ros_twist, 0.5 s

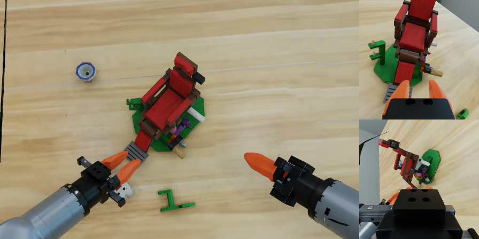R 224 -133 217, 59 54 -60, -18 -64 -75, 25. L 257 93 136, 58 -66 -48, -61 -74 27, 26. Camera 138 1 756, 30 -2 -95, -8 -100 0

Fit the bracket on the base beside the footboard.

right_twist: {linear: {x: -0.007, y: 0.009, z: -0.014}, angular: {x: -0.10, y: -0.10, z: 0.17}}
right_gripper: {position: 0.024}
left_twist: {linear: {x: -0.042, y: 0.007, z: 0.041}, angular: {x: -0.07, y: 0.19, z: 0.08}}
left_gripper: {position: 0.025}
